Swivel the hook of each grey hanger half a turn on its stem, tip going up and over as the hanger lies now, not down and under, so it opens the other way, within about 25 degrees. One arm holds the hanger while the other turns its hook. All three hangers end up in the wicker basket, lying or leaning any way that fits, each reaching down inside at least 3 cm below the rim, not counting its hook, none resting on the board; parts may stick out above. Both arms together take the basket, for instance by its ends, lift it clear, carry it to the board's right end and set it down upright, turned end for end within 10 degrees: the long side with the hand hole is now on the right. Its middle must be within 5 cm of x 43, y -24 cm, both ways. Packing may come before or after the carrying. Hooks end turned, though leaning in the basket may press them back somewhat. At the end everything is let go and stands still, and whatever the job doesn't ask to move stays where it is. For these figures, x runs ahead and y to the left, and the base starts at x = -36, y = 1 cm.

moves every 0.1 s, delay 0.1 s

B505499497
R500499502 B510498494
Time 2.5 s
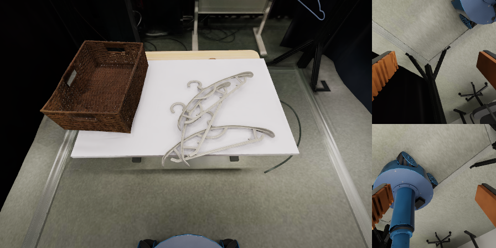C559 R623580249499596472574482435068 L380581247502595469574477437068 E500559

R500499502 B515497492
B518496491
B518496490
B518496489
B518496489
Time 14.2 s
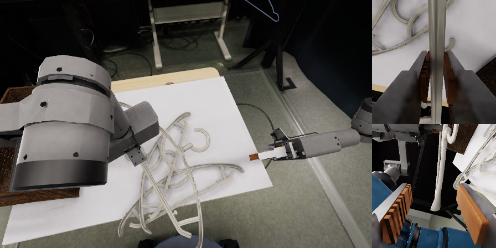C558 R537603293402499479493595530037 L466602300489597523413502450010 E500559

R469501493 L505490491503523503491
R483501496 L503495495502513502491
R493500498 L501498498501505501491
R498500500
hold
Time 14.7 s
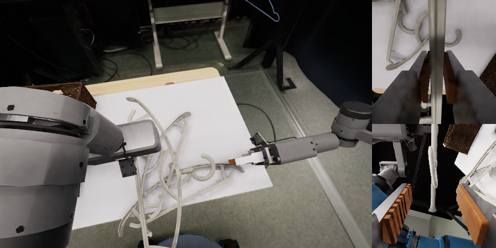C558 R526603291402499478493595530037 L467599297492595530403499478010 E500559

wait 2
R495500499
R491500498
R482499497
R475498496499500499500
R474498496
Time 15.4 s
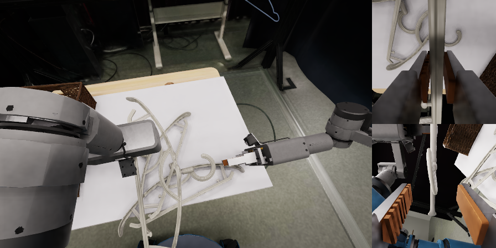C558 R521603290402500478493595529037 L467599297492595530402499478010 E500559

R475498496499500499500
R482498497
R489499498
R495500499
hold
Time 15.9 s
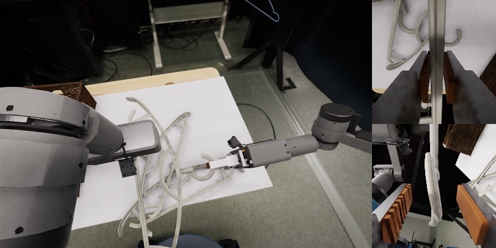C558 R511602288402501478494596528037 L467599297492595530402499478010 E500559

hold
hold
R500500500500500500463
R500500500500500500463
R500500500500500500488
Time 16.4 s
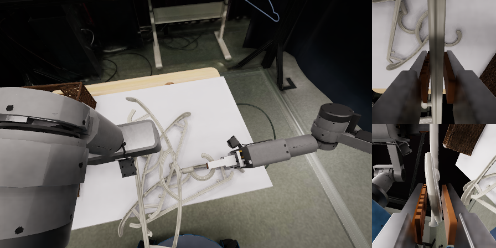C558 R511602288402501478494596528009 L467599297492595530402499478010 E500559

R500500500500500500494
R500501500500500500494
R500500500500500500494
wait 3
R500500500501500501494
R500500500513500503494
R500501500524500505494
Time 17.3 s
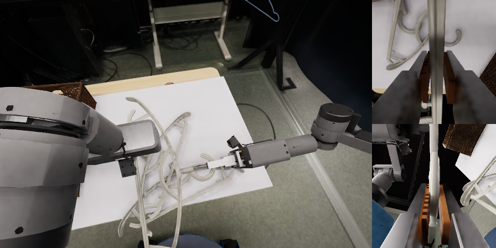C558 R511602288402501478493594533006 L467599297492595530402499478010 E500559

R501501500537499508494
R500500500548499510494
R500500500552500511494
R500500500552500511494
R500500500552500511494
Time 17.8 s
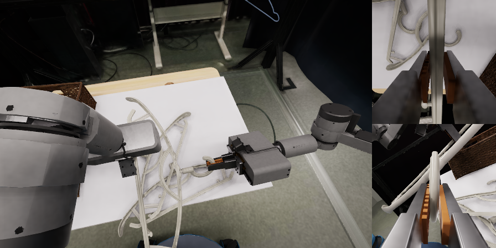C558 R511602288402501478480538591006 L467599297492595530402499478010 E500559

R500500500552499511494
R500500500552499511494
R500500500552500511494
R500500500553500511494
R500501500553499511494
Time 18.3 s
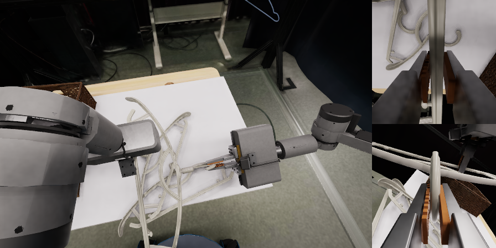C558 R511602288402501478483438577006 L467599297492595530403499478010 E500559

R500501500552499511494
R500500500552499512494
R500500500545500510494
R500500500538500508494
R500500500524500505494
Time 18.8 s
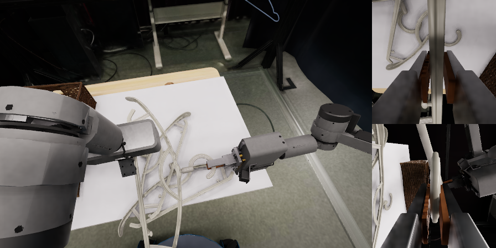C558 R511602288402501478501400494006 L467599297492595530403499478010 E500559

R500500500511500503494
R500500500505500501494
hold
hold
hold
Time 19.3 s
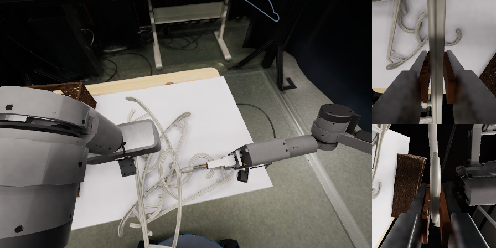C558 R511602288402501479504403477006 L467599297492595530402499478010 E500559

hold
R500500500500500500530
R500500500500500500530
R500501500500500500513
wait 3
R505500501
R509500502 L499500500
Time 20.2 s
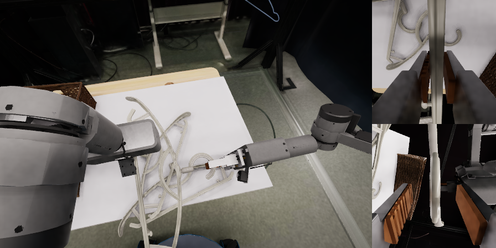C558 R511602288402501479504403477035 L467599297492595530402499478010 E500559

R519500504497500499500 L487495505500499502491
R527500506493500499500 L475490511500498503491
R528500506483500497500 L459483518499496505491
R526500505474500495500 L448478522499495506491
R522500505469500493500 L444477524499494506491
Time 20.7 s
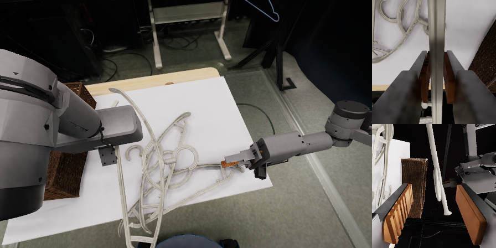C558 R522602290402500478501400497035 L454594302486595529403493475010 E500559

R519501505466501492500 L443477524499494507491
R519501504466501492500 L443478524499494507491
R519500504465500493500 L442479524499494507491
R518500504465500493500 L441485525499494507491
R517500504465500493500 L440490525499494507491
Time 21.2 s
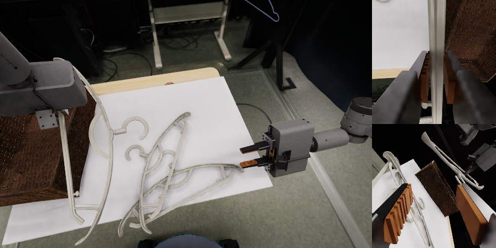C558 R533602293402500478487420559035 L424582314471593525408480466010 E500559

R517500504466501493500 L439495525499494507491
R516500503466501492500 L439499525499494507491
R516500503465500492500 L439501525499494507491
R516500504465500493500 L439501525499494507491
R516500504465500493500 L439500525499493507491
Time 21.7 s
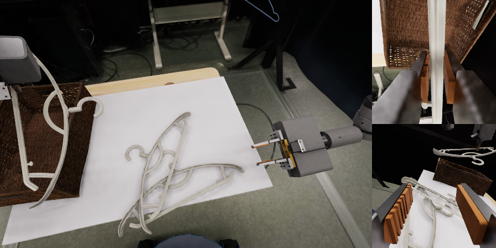C558 R541602295402500478479477595035 L392580328457588519415468458010 E500559

R515500503465500493500 L439500525499493507491
R515501503465500492500 L440502525499494507491
R516502502465500492500 L443503524499495507491
R516502502466501493500 L457513516499496506491
R516502502465501493500 L469524509500497504491
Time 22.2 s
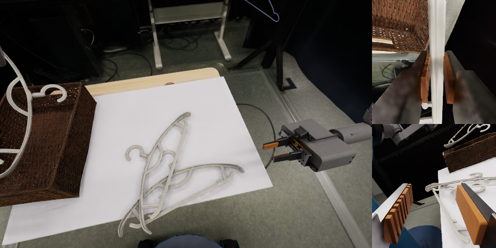C558 R549602296402500478480545587035 L361581341445582512425457450010 E500559

R517502502465500493500 L485537501
R517502501465500493500 L495545495
R514501501469500494500 L499546494
R513502501473500494500 L499544493
R508501501482500496500 L500537494
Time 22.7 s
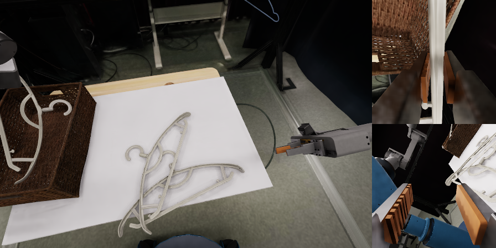C558 R558603297402500478490590542035 L356602340443581512427455449010 E500559

R504500501491500498500 L500531495
R502500500496500499500 L500522497
L499517497
L500510499
L500505499
